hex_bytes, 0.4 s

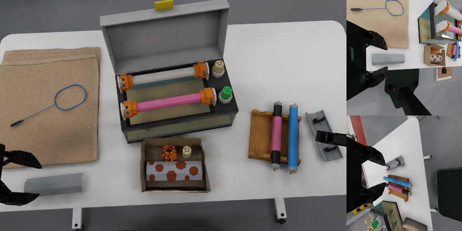R 391 712 260, -14 88 44, -98 -18 5, 64. L -349 759 159, 50 87 4, 11 -1 -99, 65. Camera 824, -1 91 41, 100 1 0

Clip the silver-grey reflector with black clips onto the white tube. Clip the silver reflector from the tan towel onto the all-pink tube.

8F268F8AC8597736545167D681180F7F67FC7F04CE
